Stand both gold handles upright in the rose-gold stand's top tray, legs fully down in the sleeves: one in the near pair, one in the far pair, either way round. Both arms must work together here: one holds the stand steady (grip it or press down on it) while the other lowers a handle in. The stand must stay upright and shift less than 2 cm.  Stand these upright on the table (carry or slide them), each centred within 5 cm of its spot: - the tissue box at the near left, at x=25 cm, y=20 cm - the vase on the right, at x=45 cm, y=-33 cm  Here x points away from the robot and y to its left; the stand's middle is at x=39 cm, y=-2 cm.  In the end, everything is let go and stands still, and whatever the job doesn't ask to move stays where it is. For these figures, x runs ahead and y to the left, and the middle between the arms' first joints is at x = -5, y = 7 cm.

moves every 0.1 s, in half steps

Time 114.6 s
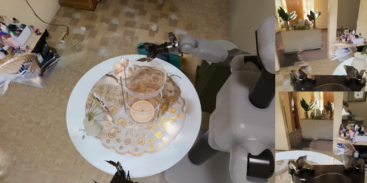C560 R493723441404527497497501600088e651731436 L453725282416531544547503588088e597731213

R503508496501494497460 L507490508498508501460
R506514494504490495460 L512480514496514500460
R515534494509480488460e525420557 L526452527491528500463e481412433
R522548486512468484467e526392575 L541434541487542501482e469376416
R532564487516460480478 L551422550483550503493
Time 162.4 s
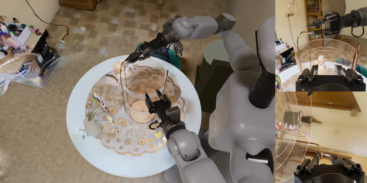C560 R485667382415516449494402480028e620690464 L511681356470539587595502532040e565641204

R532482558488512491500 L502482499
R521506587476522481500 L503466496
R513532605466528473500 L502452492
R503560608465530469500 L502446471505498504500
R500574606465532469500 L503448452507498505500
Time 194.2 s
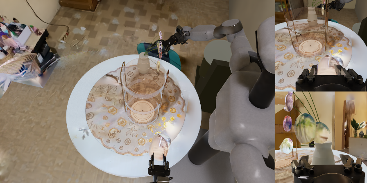C560 R522749468420499440440500580078e635700460 L522735302504559581600502494041e586652195

hold
hold
hold
hold
hold
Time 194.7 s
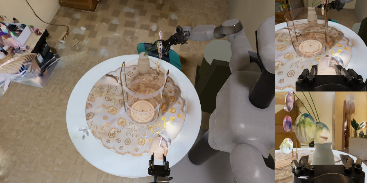C560 R522749468420499440440500580078e635700460 L522735302504559581600502494041e586652195

done
